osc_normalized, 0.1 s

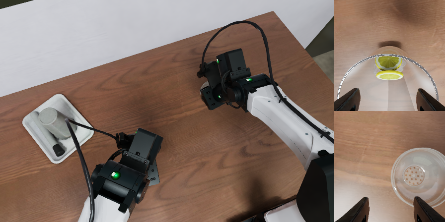R 421 -264 126, 47 7 -88, 15 -99 0, 44. L 269 26 153, 25 -4 -97, -17 -99 0, 57. Camera 155 -14 760, 38 -14 -91, -37 -93 0

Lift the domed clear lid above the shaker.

[0.029, -0.002, -0.066, 0.001, 0.005, 0.003, 0.06, 0.003, -0.005, 0.055, -0.008, -0.008, -0.007, -0.24]
